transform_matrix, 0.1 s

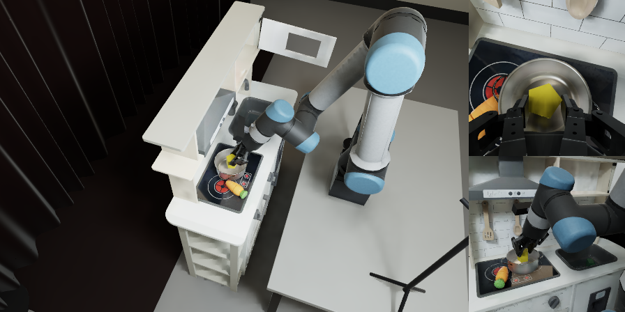R 437 162 79, 48 14 -87, 27 -96 0, 36. Camera 180 884 1077, 20 -58 -79, -94 -34 1
matrix: 0.835 0.274 0.478 0.437 0.237 -0.962 0.137 0.162 0.497 -0.001 -0.868 0.079; gripper: 0.036

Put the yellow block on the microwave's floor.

matrix: 0.833 0.274 0.481 0.433 0.237 -0.962 0.137 0.161 0.500 -0.001 -0.866 0.094; gripper: 0.000
